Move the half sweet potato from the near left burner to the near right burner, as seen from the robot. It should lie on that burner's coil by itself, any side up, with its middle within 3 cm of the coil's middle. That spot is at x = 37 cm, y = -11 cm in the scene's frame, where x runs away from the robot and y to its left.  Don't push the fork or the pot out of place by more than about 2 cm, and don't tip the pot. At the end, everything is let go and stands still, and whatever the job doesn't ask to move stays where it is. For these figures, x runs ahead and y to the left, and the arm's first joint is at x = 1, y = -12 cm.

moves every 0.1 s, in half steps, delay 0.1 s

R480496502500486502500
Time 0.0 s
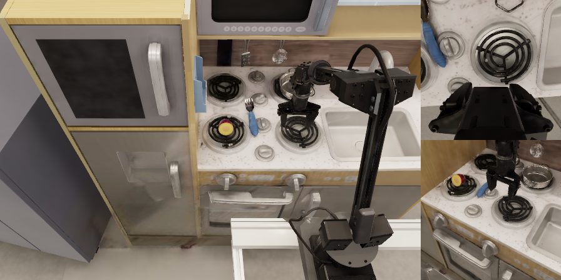C555 R559672382503600493400503507051

R464496502498472500500
R436494505500454502500
R411492506501440504500
R401494505501436504500
R396498503501436504500
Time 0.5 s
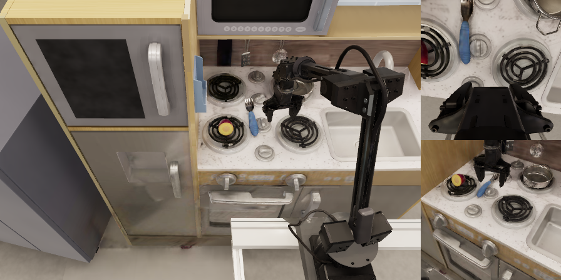C555 R547669385502600499403502477051

R398508501498436502500
R400514501498436500500
R412522498498444500500
R423526496496450501500
R445530493496462501500
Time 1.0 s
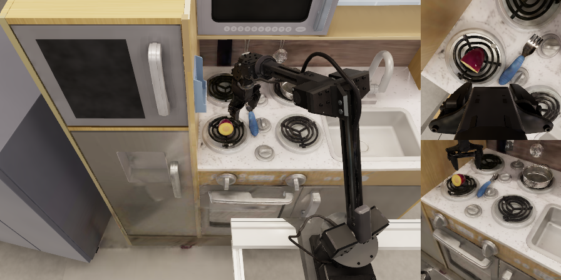C555 R524668388499600504427502432051

R462532496496472499500
R480528494496484499500
R489524494496494499500
R497518495495498497500
R501514496
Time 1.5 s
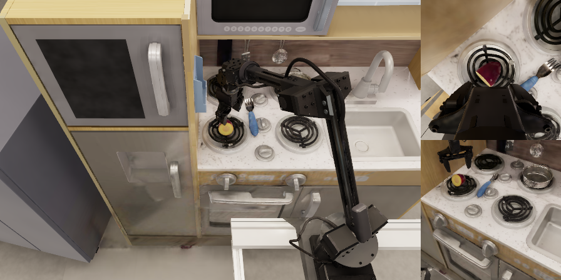C555 R517672388498600503438501421051

R503510495
R503510495
R503510495
R503510495
R504506497
hold
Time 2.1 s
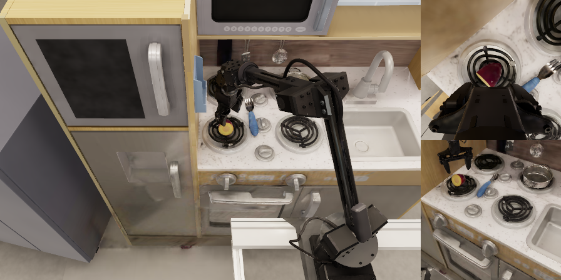C555 R517673388499600502439501421051

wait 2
R500504500500524500500
R498508498500550500500
R496512499500560500500
R495512497498560500500
R496512499500560500500
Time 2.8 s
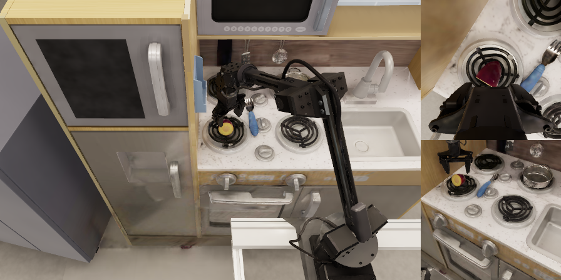C555 R517675387499600501416500446051

R494512499500560500500
R493510497500558500500
R496512499500558500500
R498522500500534500500
R498534500500508500500
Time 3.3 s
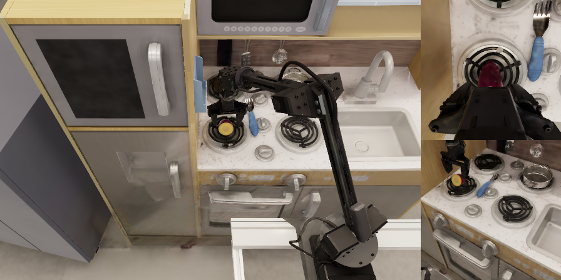C555 R516678387499600501400500494051

R500538498
R500536498
R500526498
R502520500
R500508500
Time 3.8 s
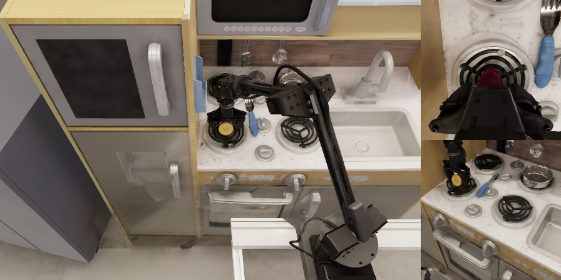C555 R516685387500600501400500496051

hold
hold
hold
R498500500500502502495
R498500500502502502495
R500500500500502500494
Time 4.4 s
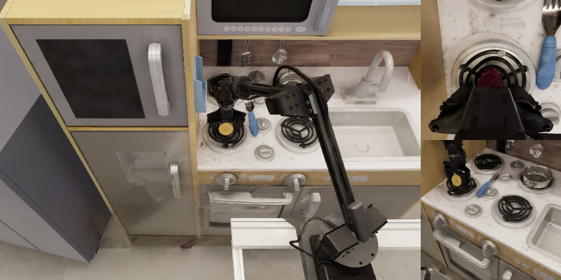C555 R515686387499600501400499496048

R500500500500500500494
R500500498500500500494
R502500498500500500494
R500500500500500500494
R500500500500500500494
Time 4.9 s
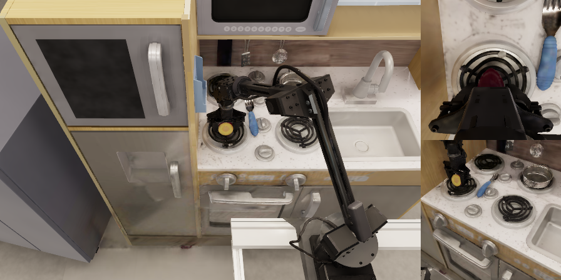C555 R515686387499600501400499496039

R500498500500500500494
R500500500500500500495
R500500500500500500507
R500482500
R500464500
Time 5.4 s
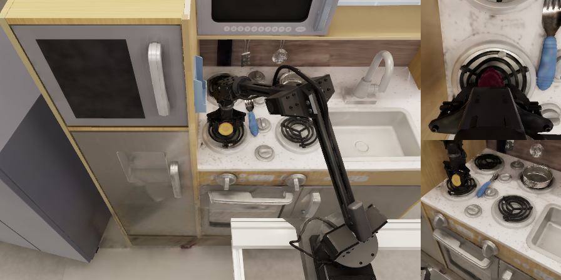C555 R515686387499600501400499496038

R498448500
R498438502
R499454504
R498478502
R500492500
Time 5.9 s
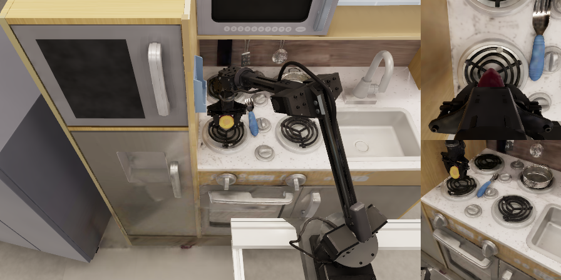C555 R515678387499600501400499496038

R500494502
R500496502
R500496500
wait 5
R525496501
R549494500
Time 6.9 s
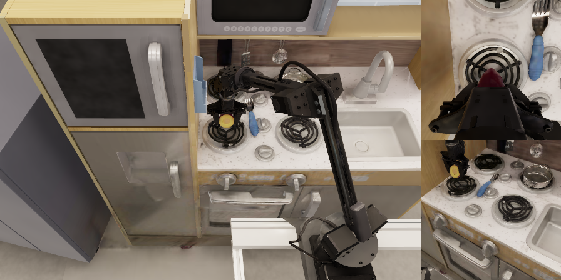C555 R516677387499600501400499496038

R586490502
R612490507
R631492511502506500500
R635494510502508500500
R634500506502506502500
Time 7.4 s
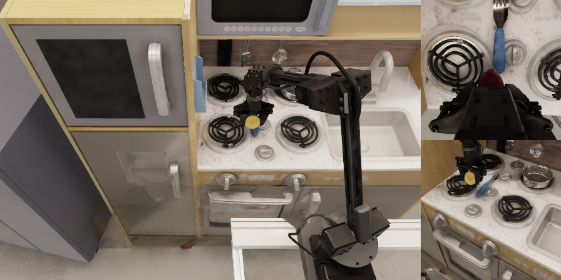C555 R535676385500600499400500493038

R634504506502506502500
R622512505500508500500
R605518504500508500500
R578530502500506500500
R555542499
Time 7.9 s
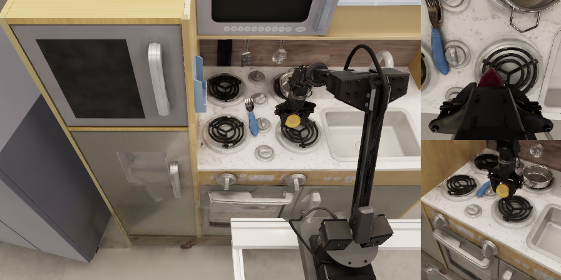C555 R560677387500600501400500494038

R533540499
R519542494
R511534494
R507526496
R507522494
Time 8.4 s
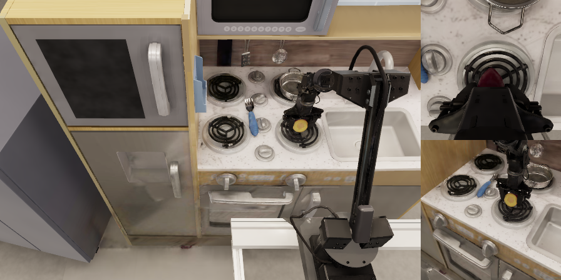C555 R565683388500600502400500496038

R507518496
R506512499
R506510499
R507508496
R507508496
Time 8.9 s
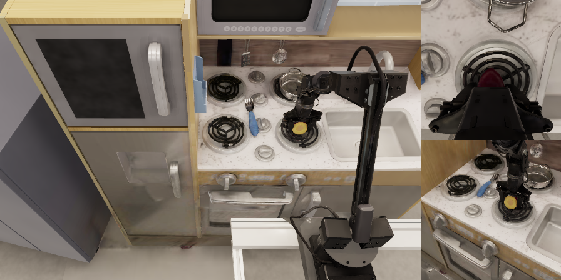C555 R565685387500600502400500496038

R506506499
R506506499
R505506497
R504504497
R502502500
hold
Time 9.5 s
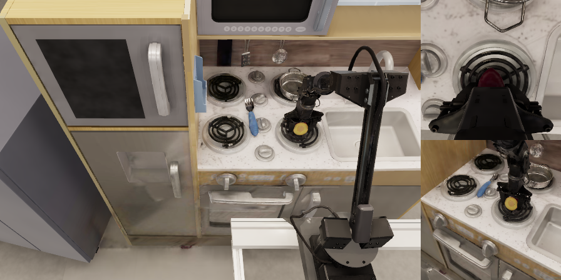C555 R565686387500600502400500496038

hold
R500500500500500500514
R500502500500500500514
R500500500500500500509
hold
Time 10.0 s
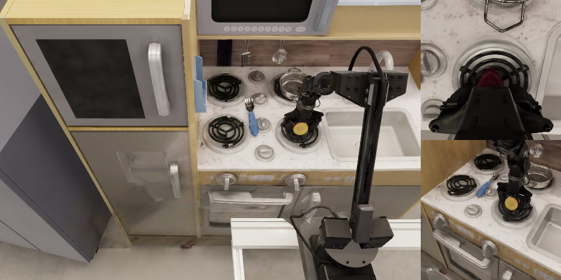C555 R566686387500600502400500496050

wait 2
R500474500
R500448500
R500424500
R499406506
R499400506
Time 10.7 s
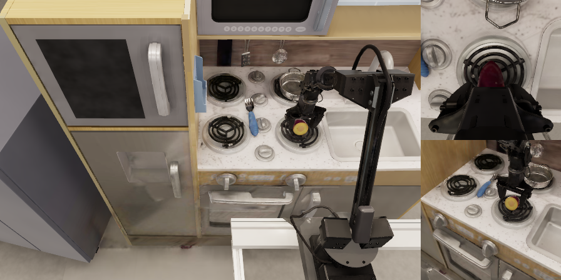C555 R566678386500600499400500496050

R501402506
R500434510506500501500
R502470508
R502492502
R500494500
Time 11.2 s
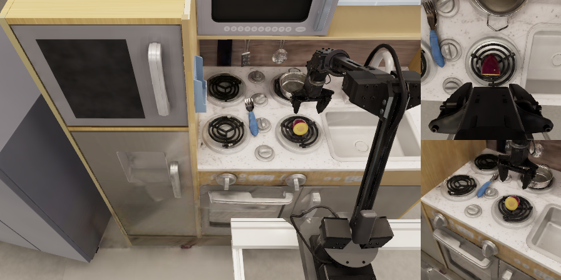C555 R566664386500600500400500496050

R500492502
R498492502
R498494502
R498498500
hold
hold
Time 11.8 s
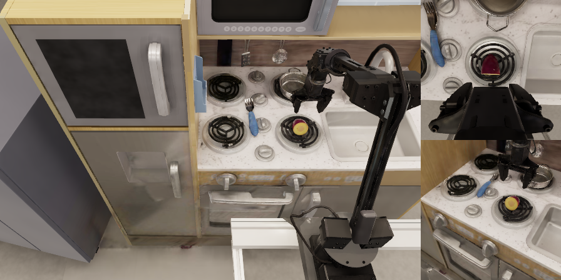C555 R566664386500600500400500496050

hold
hold
hold
hold
hold
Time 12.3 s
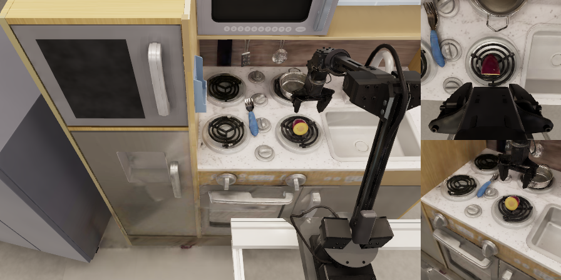C555 R566664386500600500400500496050

hold
hold
hold
hold
hold
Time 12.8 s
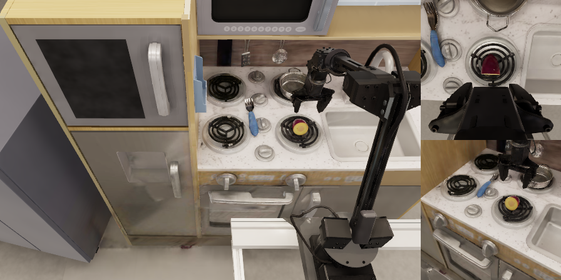C555 R566664386500600500400500496050

done
